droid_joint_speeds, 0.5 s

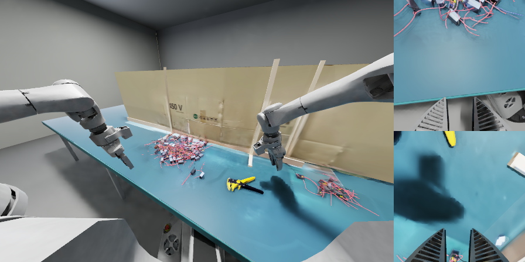R joints 38 -44 -149 -102 19 -43 61, 253 -437 94, 1 -41 -91, 100 5 0, 35. L joints -20 87 101 -114 -54 77 -39, 210 401 142, 18 -12 -98, -57 -82 0, 37. Base. Camera -240 26 573, 89 1 -45, 1 -100 0

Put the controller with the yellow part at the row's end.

[-0.20, -0.08, -0.11, 0.93, 0.12, 0.39, 0.13, 0.69, 0.00, 0.00, 0.00, 0.00, 0.00, 0.00, 0.00, 0.69, 0.000, 0.000, 0.000]
